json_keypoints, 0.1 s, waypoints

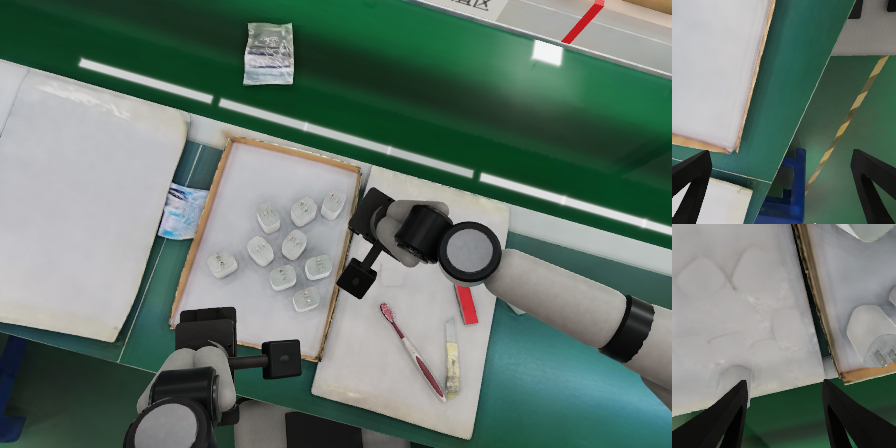R 482 -77 111, 22 -8 -97, 60 79 7, 48. L 302 179 148, 0 0 -100, -100 1 0, 89. Camera 304 88 796, 26 -13 -96, -10 -99 11
{"right": {"points": [455.3, -66.9, 227.9, 461.1, -104.0, 109.0, 502.1, -50.0, 113.6]}, "left": {"points": [302.0, 178.8, 268.3, 247.1, 179.5, 148.4, 356.1, 177.9, 148.1]}}

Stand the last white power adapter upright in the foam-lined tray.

{"right": {"points": [474.4, -88.5, 230.2, 469.1, -121.2, 110.0, 518.8, -75.5, 114.4]}}
